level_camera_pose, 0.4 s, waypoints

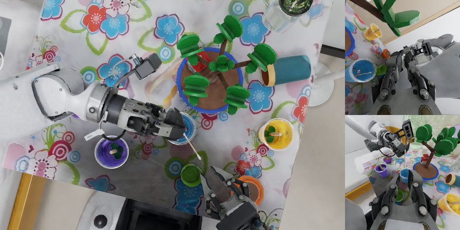R 81 659 -73, -58 14 80, 81 2 58, 21. L 23 638 10, 95 -1 -32, -14 -91 -40, 1. Camera 849, 2 100 6, 100 -2 0
R520665232442514580581502558021 L506660252595499468486409460001

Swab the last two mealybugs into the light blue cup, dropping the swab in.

R520665232442514580581502558020 L506662251595496470485408465000
